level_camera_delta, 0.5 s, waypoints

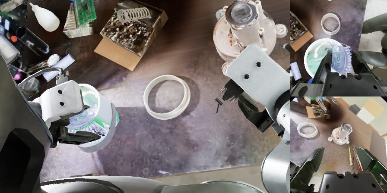R -18 572 262, -29 59 75, 80 -29 53, 82. L -316 615 227, 51 85 9, 21 -2 -98, 41. Camera 705, -31 87 38, 94 34 0

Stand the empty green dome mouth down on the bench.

R388514469564472509500 L546453512486482460459
